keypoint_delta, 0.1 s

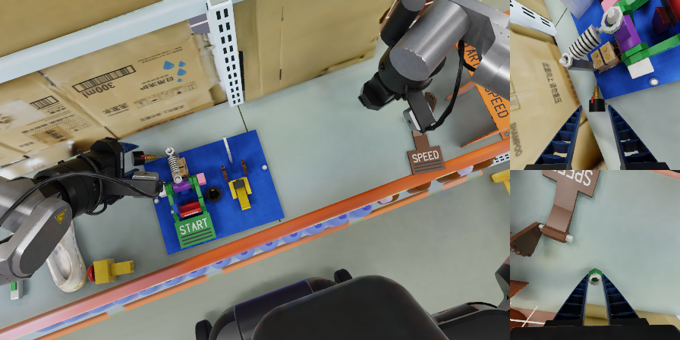R 251 816 307, -1 100 1, -84 0 -54, 24. L -248 804 174, 30 84 45, -8 50 -86, 47. Camera 846, 0 98 19, 100 0 0

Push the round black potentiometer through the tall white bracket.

R500500500479500487520500513 L501506502499502495500498503
